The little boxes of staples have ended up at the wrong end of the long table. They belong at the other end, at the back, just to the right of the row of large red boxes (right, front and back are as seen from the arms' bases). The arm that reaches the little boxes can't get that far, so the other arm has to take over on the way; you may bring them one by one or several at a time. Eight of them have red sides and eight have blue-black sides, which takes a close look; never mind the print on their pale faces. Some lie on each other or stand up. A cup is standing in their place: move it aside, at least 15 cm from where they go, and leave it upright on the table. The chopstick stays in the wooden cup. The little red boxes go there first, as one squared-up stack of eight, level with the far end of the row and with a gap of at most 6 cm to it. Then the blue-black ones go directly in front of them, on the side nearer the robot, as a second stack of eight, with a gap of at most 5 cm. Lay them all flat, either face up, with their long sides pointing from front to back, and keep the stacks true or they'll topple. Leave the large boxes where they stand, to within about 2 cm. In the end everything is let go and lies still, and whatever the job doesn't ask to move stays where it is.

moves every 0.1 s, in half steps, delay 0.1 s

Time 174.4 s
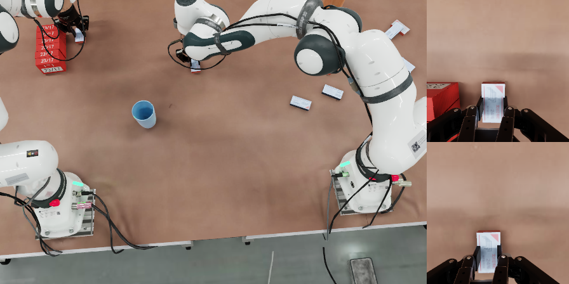C570 R477793440500600500599500513030e571678383 L357792475500600500599500513035e355660376

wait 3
R502504498 L500506500
R502506498 L500512500
R502506498 L500512500
R502506498 L500512502
R502506498498500500529 L498510504500500500516
R502504498498500500529 L498508506500500500516
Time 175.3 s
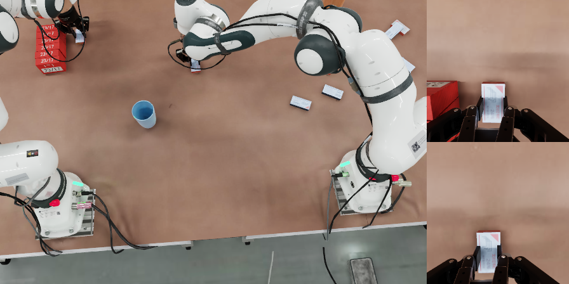C570 R478793440500600500599500513030e571678383 L357793474500600499599500513035e355660375

R502480498498500500529 L498466506500500500516
R504454498498500500519 L498424506500500500512
R532424497498492500505 L502394504
R560402495498484502500 L506376498
R582406488498480502500 L524394490498502500508
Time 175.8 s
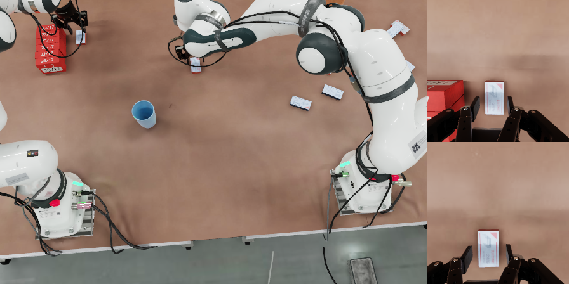C570 R479788442501600501599499515058e573675383 L357784475500600500599500513050e356656373

R596418482496478502500 L542420481498502500508
R592434476496480502500 L551448475498500498507
R587452474496480502500 L569472469
R586462476498480504500 L581484466
R578470478498482506500 L583490466
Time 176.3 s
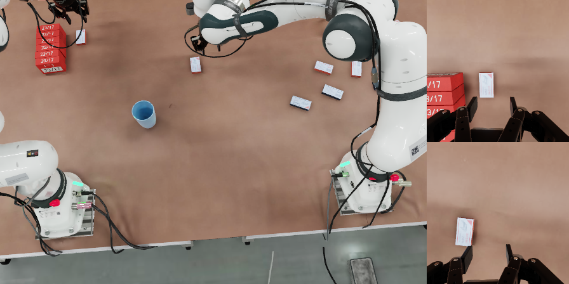C570 R496774442503600500596497529058e585658381 L365770474501600501599499511058e358649367

R580476480498482506500 L587490466
R582478482498480506500 L589492468
R576482482498482506500 L581492470
R578484484500482506500 L583494472
R580486484500480506500 L583494472
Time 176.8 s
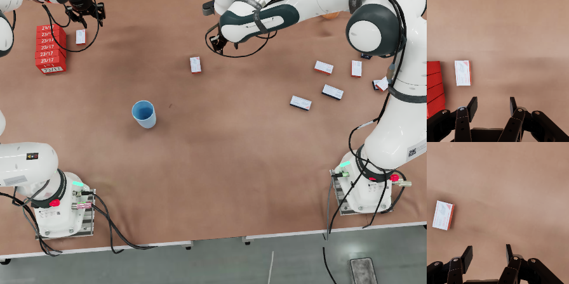C570 R511771441503600500592498540058e593648378 L380769468501600500599499511058e363646364

R574488484500482506500 L580496476
R576488484500482506500 L584496476
R578488486500480506500 L586496476
R572488489500482506500 L580496476
R574490490500482506500 L582496476
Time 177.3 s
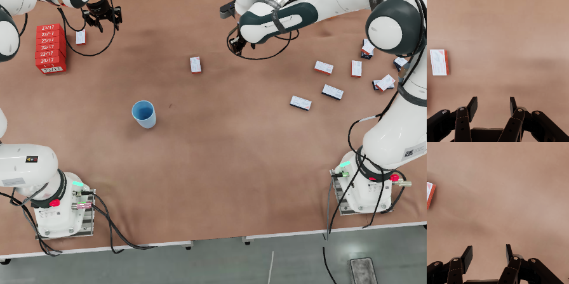C570 R529771440503600499585498553058e602641373 L398769463502600499599498511058e368645363

R576490490502482506500 L584498476
R570492491502482506500 L578498478
R572494491502482506500 L580500480
R574496490502480506500 L582504480502496504500
R570496493502482508500 L576506482502498506500
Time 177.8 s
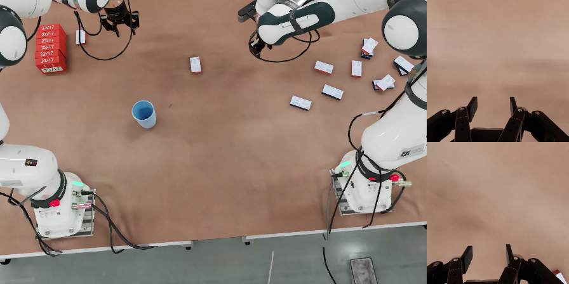C570 R546771439503600498577499563058e609636369 L415769457502600499599498512058e373644362

R572498495502482508500 L580512482502498506500
R574500496504480506500 L582518484502498506500
R568502497504482506500 L576522488502496506500
R568506497504482506500 L578528490504496506500
R570508499504480506500 L582532496504498506500
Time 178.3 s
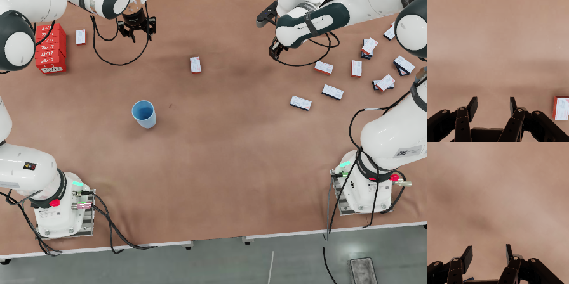C570 R562774438502600498569500573058e614633365 L430770451502600498599498512058e379645361

R566508501504482504500 L578532500504498506500
R570512503504482504500 L582536502504498506500
R572514503504482504500 L586538506504498506500
R568514505504482504500 L582538508504498506500
R572514505506482504500 L586540508504498506500
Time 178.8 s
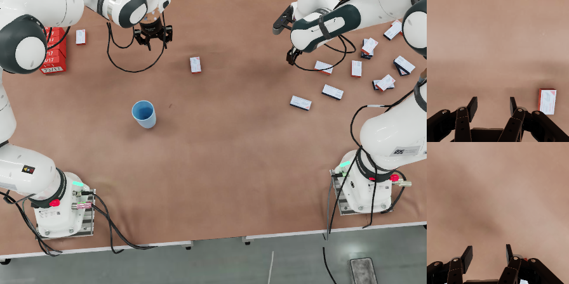C570 R577779436502600497559501581058e618632364 L445775445502600498599498512058e385647362

R574516506506480504500 L588542508506498506500
R570514507506482504500 L584540510506498506500
R572514509506480504500 L588542508506498504500
R572514509506480504500 L588542508506498504500
R570514511506482502500 L582540510506496506500
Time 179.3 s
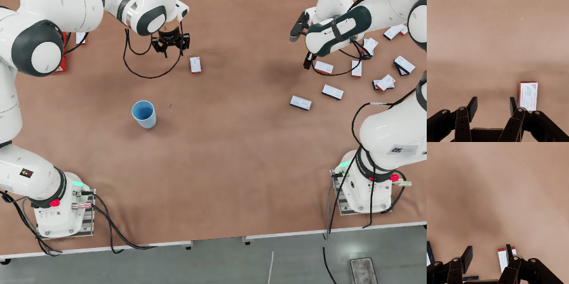C570 R592784436501600497548502588058e621631364 L460780441502600497599498511058e391653364

R548508511506488502500 L560532515506496506500
R536508511506488502500 L552530519506496506500
R528508513506488502500 L542528521504498506500
R528510513506488502500 L538528521504498506500
R528510515506490502500 L534528519504498508500
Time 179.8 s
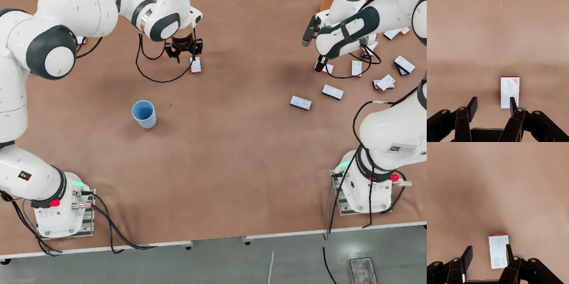C570 R602787435500600498541502591058e624632365 L471784438503600497599497512058e397657366

R524510516504492500500 L530526517504498508500
R520510516504492500500 L526524517506496508500
R514510518504494500500 L522520518506496508500
R510516518506494502500 L516522520506498508500
R506520520506496502500 L512524522506498508500
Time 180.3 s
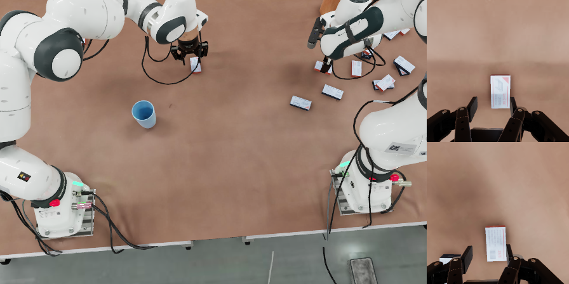C570 R607788434501600498538502592058e625632365 L476787437504600497599497512058e399660367

R504522518504496502500 L510528522506498508500
R502520518 L508524524506496508500
R500514520 L506520524506496508500
R498510522506496500500 L507516526506498508500
R498506524506496500500 L505514526506498508500
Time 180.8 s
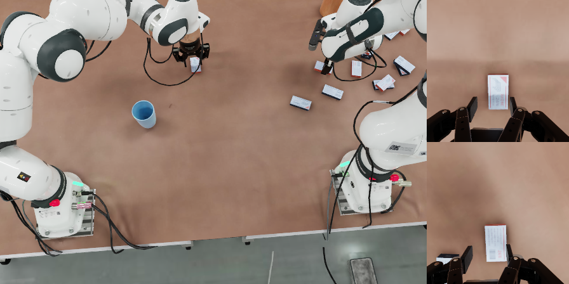C570 R608790434500600497537502593058e626632367 L477789437503600497599497512058e400662368

R498506522 L504512524506498508500
R496506522 L504512524506498508500
R496506518 L504510520504498506500
R496506514 L504508514
R496504512 L502504510
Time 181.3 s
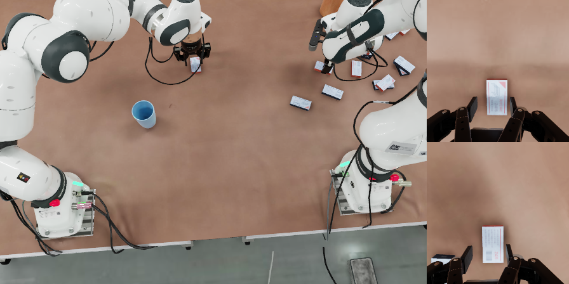C570 R608790435500600500535500594058e626633367 L477790439501600499599499512058e402664368

R498502510 L498500504
R498500508 L498496502
L496494498
L498496496
L498496496
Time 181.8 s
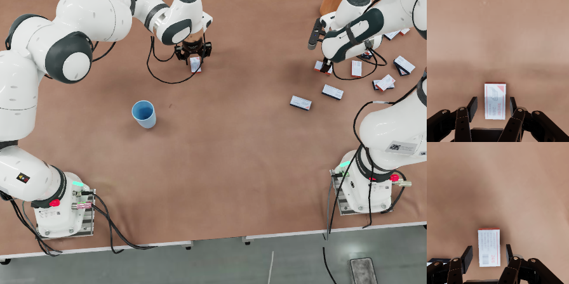C570 R607791437500600500536500593058e626633369 L478791440500600500599500513058e403665369

R502498496 L498496496
R502498496 L498496496
R502498496 L498496496
R502498496 L498496496
R502498496 L498496496
R502498496 L496496496
R500498496 L496498496
R500498496 L496498496
L496500496
L498500494
L498500496
L498500496
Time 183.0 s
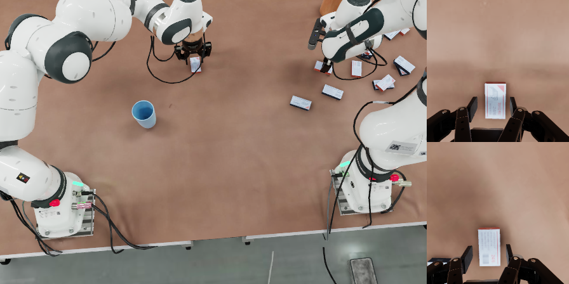C570 R607791437500600500536500593058e626634369 L478790440500600500599500513058e402665368

hold
hold
hold
R500506498 L504510498
R500516496 L508520496
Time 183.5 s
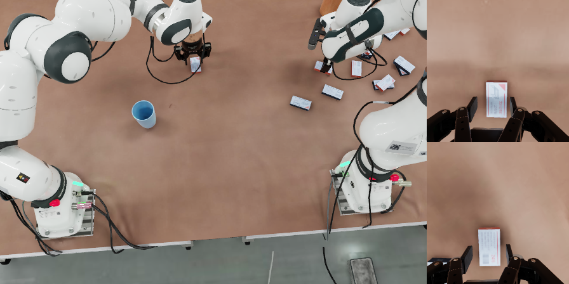C570 R607791437500600500536500593058e626634369 L477790440500600499599500513058e402665368

R500522496 L508526498
R500530496 L510530500
R498528498 L512526504
R496524502 L514522506
R494518504 L514518508
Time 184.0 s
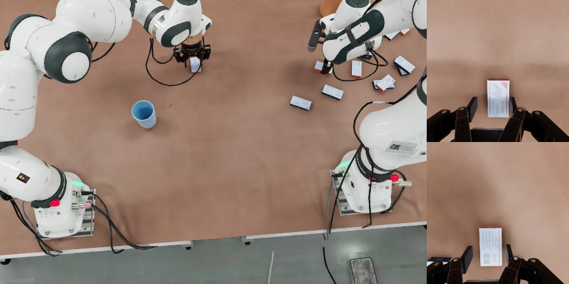C570 R608793436501600499536500593058e626634370 L477792438499600498599501513058e402665368

R494514506 L514516510
R494514508 L512514508
R494514508 L510510508
R494512506 L508504508
R496510504 L506500508
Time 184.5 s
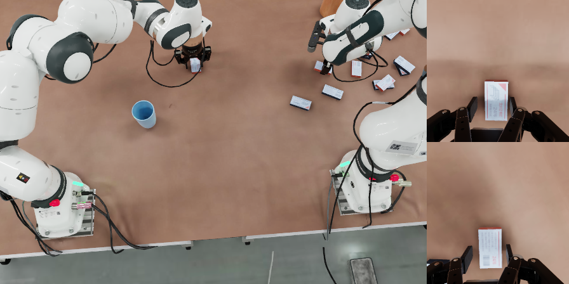C570 R608794436501600500536500593058e626635371 L478795438501600499599500513058e403666369

R498506504 L504498508
R500502504500500500460 L502498506502502502460
R500498504500500500460 L498498502500502502460
R496476506500500500460 L492478502500500502460
R492456504500500500463 L484456502500500502460
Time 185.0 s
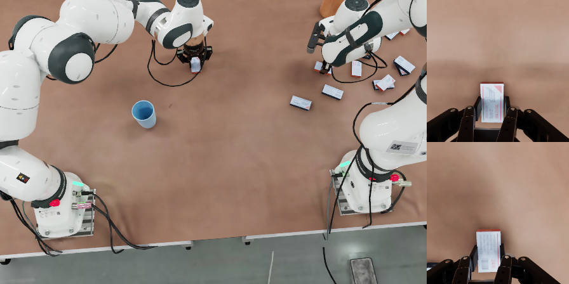C570 R607795436500600500536500593038e626635372 L479794439501600500599499512042e403667369

R462428503500510500466 L448424511500500502471
R434404499498522500466 L414398516498500502471
R408386496498532500466 L382386520498502502471
R394382494498536500490 L362388515
R398398490498532500490 L364410503494504500490
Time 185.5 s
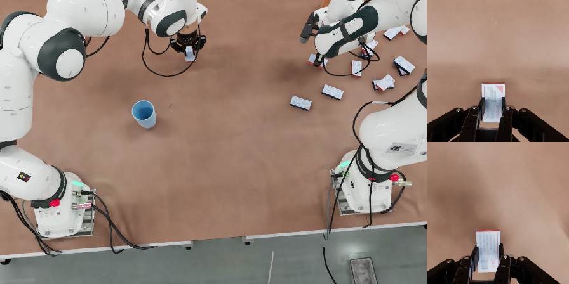C570 R597785439500600501545499589035e623632366 L471782447499600502599500514030e399661368

R408420488498528500490 L378432488494504498490
R424440488496524500490 L400454480492504496490
R426456490496524502490 L409468476492504494490
R422464492494524502490 L410474480492504494490
R424468494494524502490 L414478484492504494490
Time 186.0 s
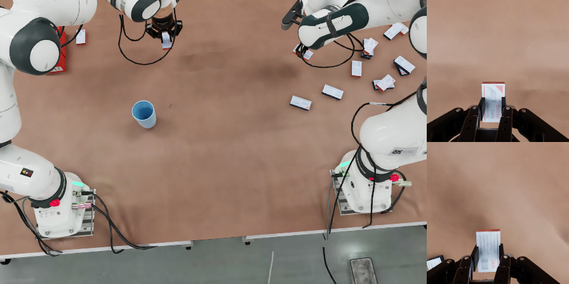C570 R581773440501600502559498580035e619629359 L450772453497600503599503514030e389651365

R416476494494524502490 L410480488494504492490
R410484496494524504490 L406482490494504492490
R412492496494522504490 L410484490494504492490
R412500498494520502490 L410486492496504492490
R410506500494520500490 L410488494496504492490
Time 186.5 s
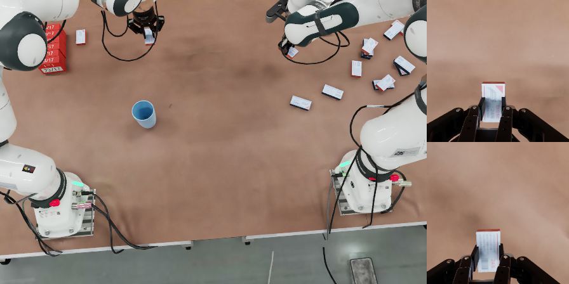C570 R566769440500600503571498570035e615630360 L433770456497600501599503514030e382648364

R416508502494520500490 L416490494496504492490
R414510502494520500490 L414490494498504492490
R414514504494520500490 L412492496498504492490
R420514506494518498490 L418492494498504492490
R418516506494520498490 L416492494498504490490
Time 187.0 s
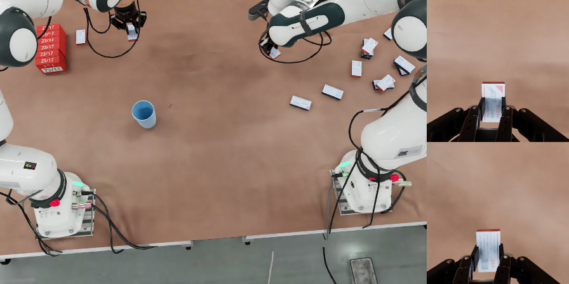C570 R550771440499600502580499560035e611634366 L417770461496600501599504514030e377647364

R416518508496520498490 L414494496498504490490
R420520508496520498490 L418496496498504490490
R420522508496520498490 L416500496498502492490
R418524508496520498490 L418504498498502492490
R422522508496520498490 L424506496498504490490
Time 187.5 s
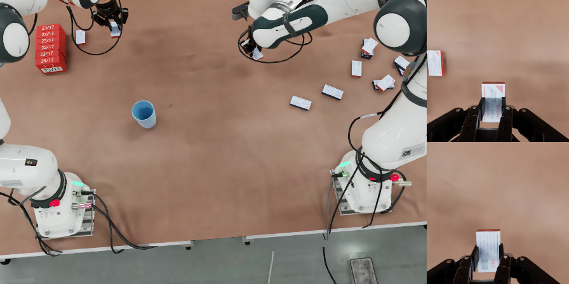C570 R534775441499600501588500548035e605640373 L399771465496600500599504514030e371647365

R420524508496520498490 L424512500498504490490
R418526508496520498490 L424518502500504490490
R422524510496518498490 L428522503500504490490
R418524510496520498490 L428530505500504490490
R416524510498520498490 L428532509498502490490
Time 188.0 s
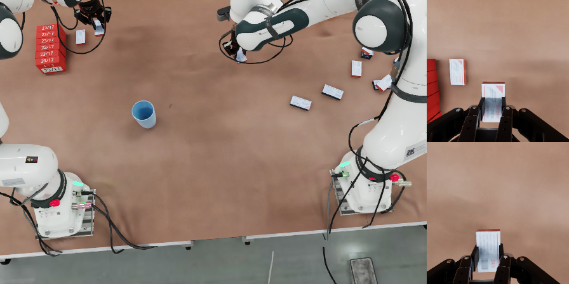C570 R520780442499600501593500536035e597648379 L383773469496600500599504514030e366648366

R418522510498520498490 L432532511498502490490
R416524508498520498490 L430532517500502490490
R414524508496520498490 L430532521500504490490
R418522510496518498490 L434530523500504490490
R424522510496518498490 L440532521500504490490
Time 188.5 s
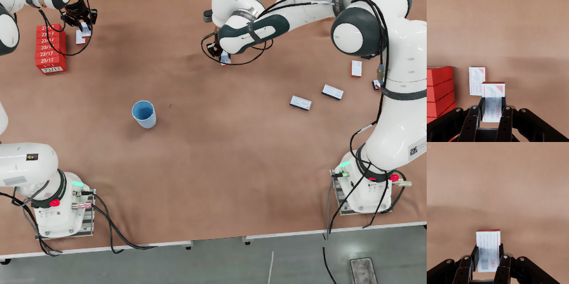C570 R506786443500600501597500523035e588657382 L367779471495600499599505514030e362651369

R432520509496516500490 L452530519502502488490
R440518507498514500490 L462528517502502488490
R450514507496512500490 L472522513502502490490
R466508503496506498490 L486522508500504490490
R478504502 L496520506500504490490
